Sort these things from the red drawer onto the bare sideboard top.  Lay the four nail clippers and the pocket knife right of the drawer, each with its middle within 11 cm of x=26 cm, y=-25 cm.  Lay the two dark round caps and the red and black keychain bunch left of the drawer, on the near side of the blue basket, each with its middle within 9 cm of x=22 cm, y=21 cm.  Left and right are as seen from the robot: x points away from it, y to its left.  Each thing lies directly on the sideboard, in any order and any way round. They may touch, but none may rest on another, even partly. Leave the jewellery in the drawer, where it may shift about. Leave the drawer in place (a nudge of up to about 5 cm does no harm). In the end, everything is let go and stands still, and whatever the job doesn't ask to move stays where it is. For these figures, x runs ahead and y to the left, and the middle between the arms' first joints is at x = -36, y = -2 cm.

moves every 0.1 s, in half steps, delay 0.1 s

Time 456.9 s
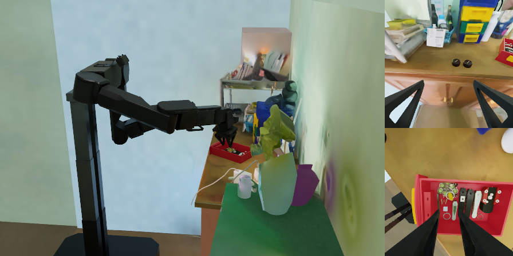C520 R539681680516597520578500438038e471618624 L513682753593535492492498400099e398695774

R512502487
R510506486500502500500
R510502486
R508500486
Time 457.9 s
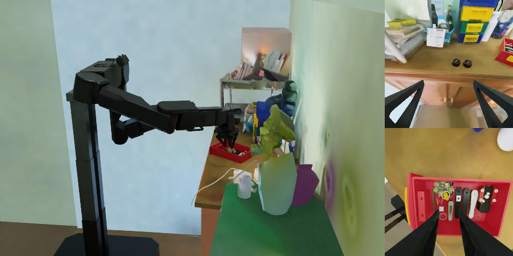C520 R540682678516596521578500437038e471618624 L513682753593535492492498400099e398695774

R503496497
R502496499
hold
R500510500500502500462
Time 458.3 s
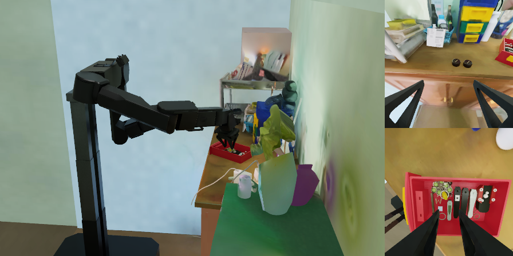C520 R541682677517596520577500436038e471618624 L513682753593535492492498400099e398695774

R501520498500504500462
R501524498499504502477
R498528501501504502500
R496528507
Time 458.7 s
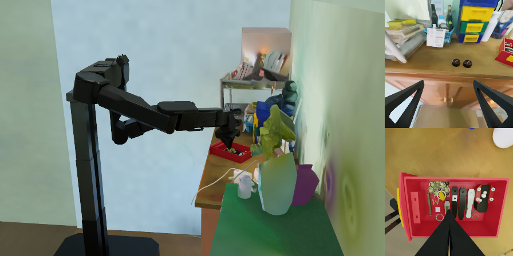C520 R542684676518596520576499435000e471619624 L513682753593535492492498400099e398695774

R493524508
R494522507
R494524507
R494520507
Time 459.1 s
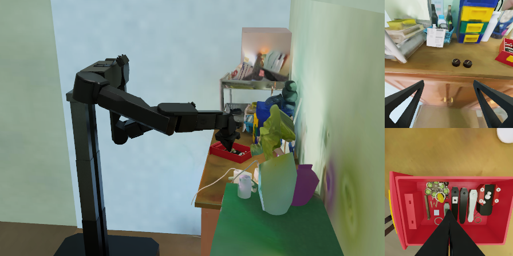C520 R542687676518596520575500434000e471620624 L513682753593535492492498400099e398695774

R494514507
R496510507
R496508507
R496508507
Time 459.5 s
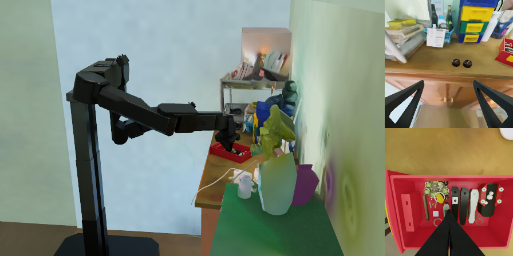C520 R542688676518596520575500434000e471621624 L513682753593535492492498400099e398695774

R496508507
R496508507
R494508507
R494508505
R494508505
R495508503
R495508503
R496508501
R496508501
R496508501
R496506501
R496508501
R496506501
R496508501
R491508503
R486508506
R481510507
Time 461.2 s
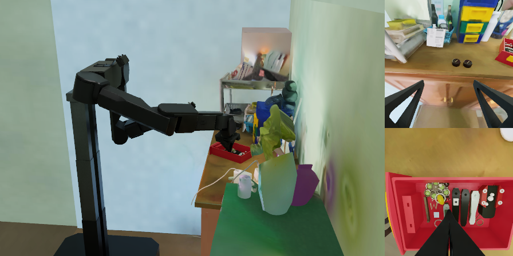C520 R542688677518596520575500433000e471621625 L513682753593535492492498400099e398695774

R477510508
R477510506
R477512501
R480498498
